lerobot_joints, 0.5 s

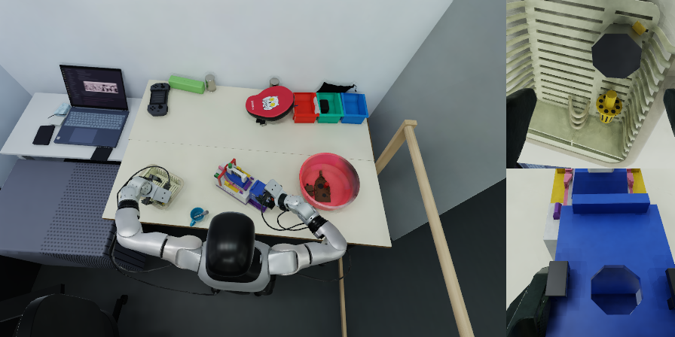R joints -29 -69 40 -23 60 25 18, 288 -72 101, 45 73 -51, 85 -52 0, 60. L joints -47 93 -63 24 4 -32 -54, 270 360 79, 27 0 -96, -92 30 -26, 81. Camera -127 -45 1083, 47 1 -88, 6 -100 2
{"right_j1.pos": -28.8, "right_j2.pos": -68.7, "right_j3.pos": 39.6, "right_j4.pos": -23.2, "right_j5.pos": 59.6, "right_j6.pos": 25.3, "right_j7.pos": 17.8, "right_grip.pos": 74, "left_j1.pos": -47.2, "left_j2.pos": 93.2, "left_j3.pos": -62.9, "left_j4.pos": 24.4, "left_j5.pos": 4.2, "left_j6.pos": -32.1, "left_j7.pos": -54.2, "left_grip.pos": 98}

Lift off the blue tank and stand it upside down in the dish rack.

{"right_j1.pos": -23.3, "right_j2.pos": -77.9, "right_j3.pos": 26.0, "right_j4.pos": -20.2, "right_j5.pos": 77.9, "right_j6.pos": 16.7, "right_j7.pos": 34.5, "right_grip.pos": 56, "left_j1.pos": -35.4, "left_j2.pos": 104.7, "left_j3.pos": -65.2, "left_j4.pos": 6.4, "left_j5.pos": -44.1, "left_j6.pos": -34.3, "left_j7.pos": -45.0, "left_grip.pos": 100}
